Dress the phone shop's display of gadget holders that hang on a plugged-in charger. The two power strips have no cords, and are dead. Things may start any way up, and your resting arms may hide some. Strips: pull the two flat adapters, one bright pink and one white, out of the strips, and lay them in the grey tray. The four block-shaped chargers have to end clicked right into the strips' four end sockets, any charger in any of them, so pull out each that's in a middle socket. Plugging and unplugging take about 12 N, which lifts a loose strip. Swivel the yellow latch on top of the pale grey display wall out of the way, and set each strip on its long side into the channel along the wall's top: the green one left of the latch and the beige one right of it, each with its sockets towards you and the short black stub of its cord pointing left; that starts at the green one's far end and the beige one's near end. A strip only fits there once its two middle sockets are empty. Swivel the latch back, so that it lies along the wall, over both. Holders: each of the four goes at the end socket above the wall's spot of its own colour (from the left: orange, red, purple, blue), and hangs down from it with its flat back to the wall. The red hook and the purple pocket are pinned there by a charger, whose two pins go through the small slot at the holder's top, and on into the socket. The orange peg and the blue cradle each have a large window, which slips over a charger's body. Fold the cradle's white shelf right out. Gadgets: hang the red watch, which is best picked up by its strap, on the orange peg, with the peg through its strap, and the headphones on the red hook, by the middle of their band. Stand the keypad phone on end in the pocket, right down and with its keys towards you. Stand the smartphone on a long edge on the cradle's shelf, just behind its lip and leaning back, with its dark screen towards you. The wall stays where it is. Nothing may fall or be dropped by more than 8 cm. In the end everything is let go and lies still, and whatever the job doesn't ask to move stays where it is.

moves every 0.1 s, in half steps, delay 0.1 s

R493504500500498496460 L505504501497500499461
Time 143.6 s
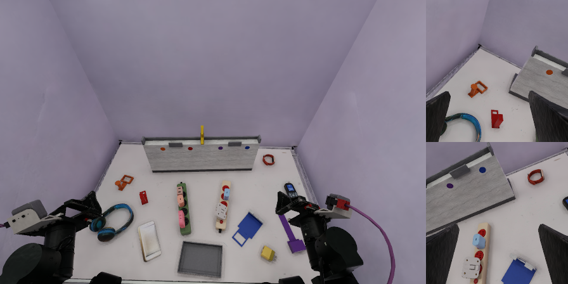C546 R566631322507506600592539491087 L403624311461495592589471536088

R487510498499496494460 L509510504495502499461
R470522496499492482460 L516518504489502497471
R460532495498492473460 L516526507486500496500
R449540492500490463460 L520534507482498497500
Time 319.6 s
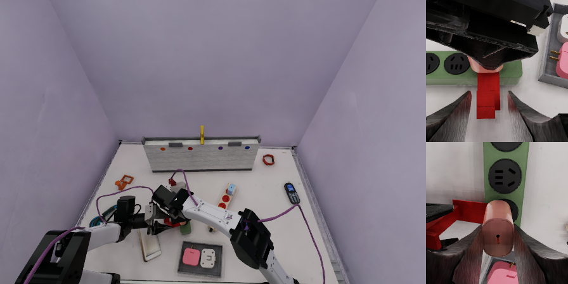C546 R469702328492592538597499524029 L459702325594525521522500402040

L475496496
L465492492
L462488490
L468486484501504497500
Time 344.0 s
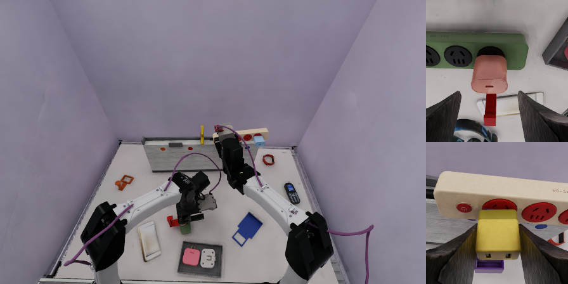C546 R517643390496517598596474508041 L472696328506600504523503403063

R487454533532502512490 L496500505503500512500
R487454533532502512490 L496502505503500510500
R487454533532502512490 L495502503503500510500
R487448533532502512490 L494500501504500507500
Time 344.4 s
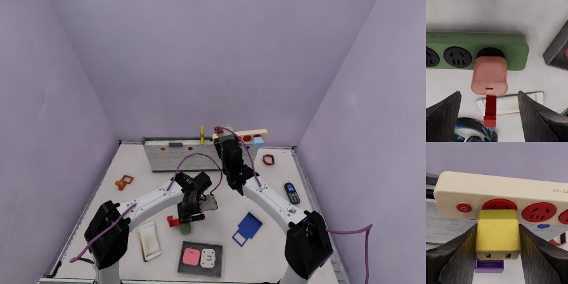C546 R517645390496517598596474508041 L472697329503600504523503403063

R487446533532502512490 L494500501504500507500
R487444533532502512490 L495498503504500507500
R487442530532502512490 L495498503504500507500
R487442530532502512490 L495498503504500507500
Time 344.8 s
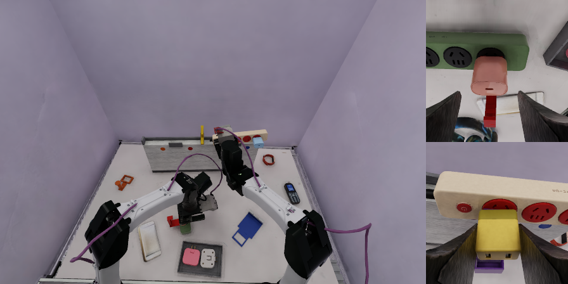C546 R517646391496517599596474508041 L472697329503600504523503403063

R487444530531502510490 L495498503503500505500
R491444528529502511490 L495498503
R492440523529502511490 L497498502
R496430516529502514490
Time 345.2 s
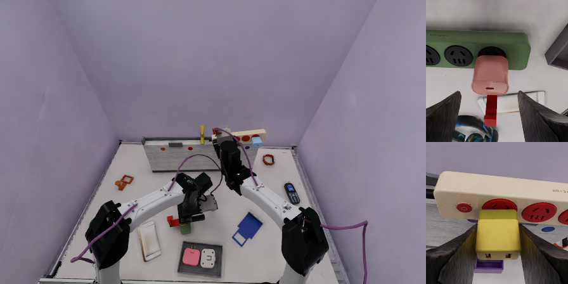C546 R516648393496516599596473508041 L472697329501600505523505403063

R495422512530502515490
R499428510525502516490
R498438508521502513490
R499450505516502512490
